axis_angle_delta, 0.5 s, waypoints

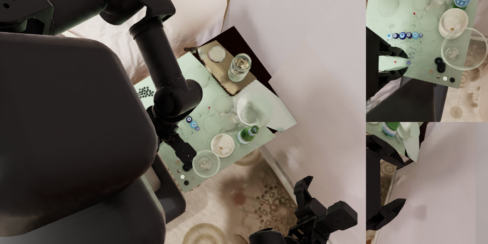R 469 -337 159, 78 22 -59, 27 -96 0, 94. L 159 48 29, 1 0 -100, -98 -19 -1, 25. Camera 137 -102 986, 10 17 -98, 85 -52 0

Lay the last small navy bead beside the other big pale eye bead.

right gripper: 9.4
left position: 0.0 0.1 -1.5; rotation: 0.66 0.75 0.08 0.2; gripper: 2.6
